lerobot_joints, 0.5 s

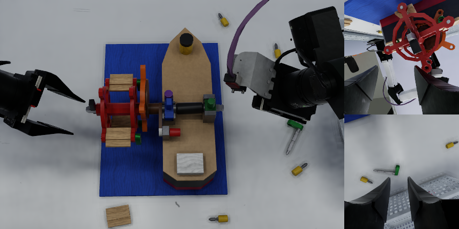R joints 18 89 74 -54 -13 -59, 320 -193 134, 27 32 -91, 96 -21 21, 28. L joints 3 100 73 -69 44 -59, 282 181 148, -3 -70 -71, 91 -31 27, 55. Camera 4 4 860, 37 0 -93, 2 -100 1
{"right_j1.pos": 18.1, "right_j2.pos": 88.7, "right_j3.pos": 73.5, "right_j4.pos": -53.7, "right_j5.pos": -12.7, "right_j6.pos": -59.5, "right_grip.pos": 33, "left_j1.pos": 3.3, "left_j2.pos": 99.6, "left_j3.pos": 72.8, "left_j4.pos": -68.6, "left_j5.pos": 44.0, "left_j6.pos": -59.5, "left_grip.pos": 65}

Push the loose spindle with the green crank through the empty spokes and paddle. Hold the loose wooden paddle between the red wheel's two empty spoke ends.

{"right_j1.pos": 16.8, "right_j2.pos": 98.8, "right_j3.pos": 81.1, "right_j4.pos": -62.7, "right_j5.pos": -2.6, "right_j6.pos": -50.2, "right_grip.pos": 33, "left_j1.pos": 0.0, "left_j2.pos": 92.3, "left_j3.pos": 67.7, "left_j4.pos": -63.1, "left_j5.pos": 41.8, "left_j6.pos": -38.1, "left_grip.pos": 66}
